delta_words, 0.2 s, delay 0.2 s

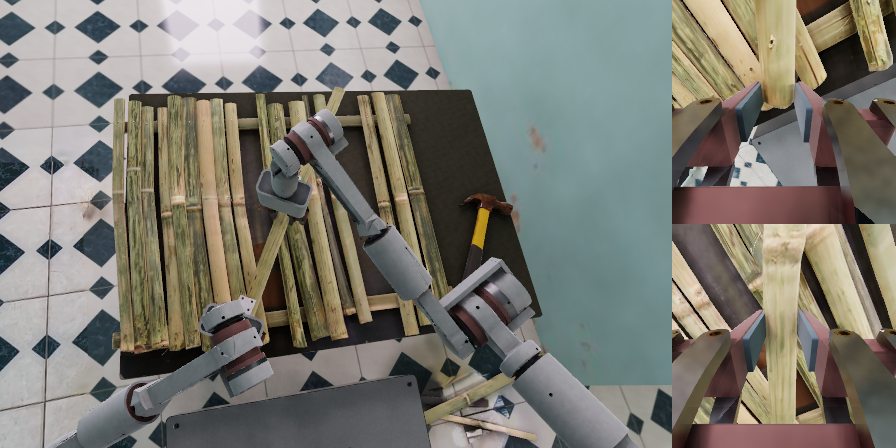R 31 792 324, 5 99 14, 96 0 -29, 28. L -39 801 88, 1 100 4, 95 0 -30, 29. Camera 873, 16 92 36, 98 -17 0

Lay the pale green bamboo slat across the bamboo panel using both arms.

R right 21 down 4 near 15 cw 18 tipleft 1 close 28 L left 50 down 2 away 18 cw 18 tipleft 1 close 29
